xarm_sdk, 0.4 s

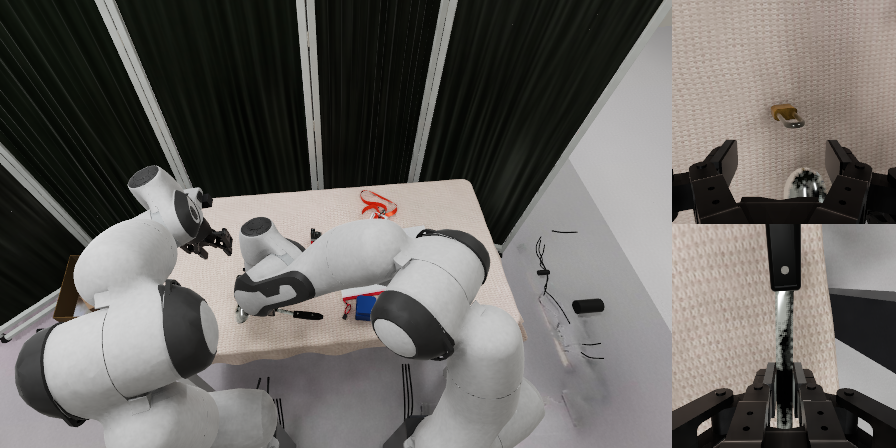R 324 193 101, -18 1 -98, -98 7 18, 11. L 442 340 204, 1 -22 -98, 4 -97 22, 61. Camera -105 11 1156, 56 0 -83, 0 -100 0
right.set_servo_cartesian([323.7, 193.2, 101.5, 169.5, 0.1, -94.1])
right.set_gripper_position(110)
left.set_servo_cartesian([442.2, 340.1, 204.0, 167.3, 0.1, 2.1])
left.set_gripper_position(610)

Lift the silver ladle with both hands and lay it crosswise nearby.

right.set_servo_cartesian([312.4, 204.4, 64.6, 176.7, 0.6, -90.3])
right.set_gripper_position(4)
left.set_servo_cartesian([477.4, 385.8, 201.5, 176.2, 0.4, -9.4])
